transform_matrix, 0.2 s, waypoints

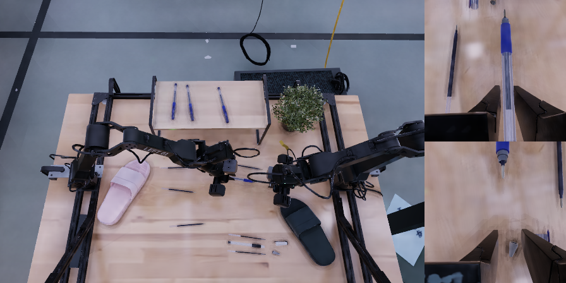R -10 -198 34, 8 42 -91, 98 -18 1, 18. L 10 -59 49, -11 -62 -77, -98 18 -1, 9. Camera -300 20 1051, 41 -1 -91, 0 -100 1
right matrix: 0.159 0.984 0.083 -0.010 0.892 -0.179 0.415 -0.198 0.423 0.008 -0.906 0.034; gripper: 0.018
left matrix: -0.144 -0.984 -0.108 0.010 -0.761 0.180 -0.624 -0.059 0.633 -0.007 -0.774 0.049; gripper: 0.009

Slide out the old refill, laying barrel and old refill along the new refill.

right matrix: 0.161 0.983 0.084 -0.011 0.891 -0.181 0.415 -0.190 0.424 0.008 -0.906 0.036; gripper: 0.019
left matrix: -0.144 -0.984 -0.108 0.010 -0.761 0.180 -0.624 -0.059 0.633 -0.008 -0.774 0.049; gripper: 0.000
